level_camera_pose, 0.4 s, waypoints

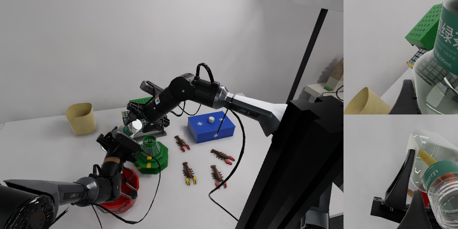R -111 392 464, -65 74 20, 76 62 18, 61. L -170 455 484, -2 9 100, 73 68 -5, 60. Camera 650, 0 60 80, 100 0 0
R472598366435574520576562518061 L458614371498509600573568495060

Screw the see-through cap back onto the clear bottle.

R479590364432569522573566518062 L451615376499512599586551495019
